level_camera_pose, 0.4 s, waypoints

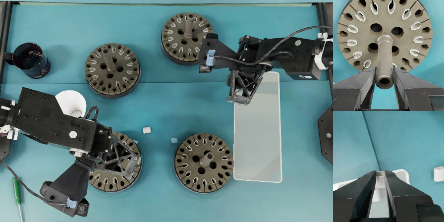R 176 763 305, -10 98 17, 22 -14 96, 8. L -120 688 102, -1 100 1, -90 -1 44, 16. Camera 797, 1 96 28, 100 -1 0
R544691326490598517522486596008 L470672275499600501410499544016

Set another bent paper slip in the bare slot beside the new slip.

R530685319465591522512482598000 L470672275499600501410499544000
